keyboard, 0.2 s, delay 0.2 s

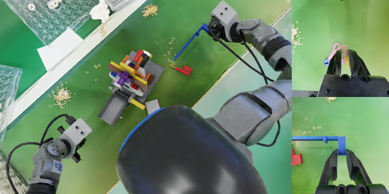R 218 693 358, -45 79 42, 65 -3 76, 16. L -201 719 7, 21 94 26, 71 4 -71, 14. Camera 765, 0 98 19, 100 0 0

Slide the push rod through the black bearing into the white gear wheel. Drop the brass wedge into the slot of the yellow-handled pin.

R> a21 r9 s5 q2 l1 x16 L> a1 f1 s21 k1 e5 x14
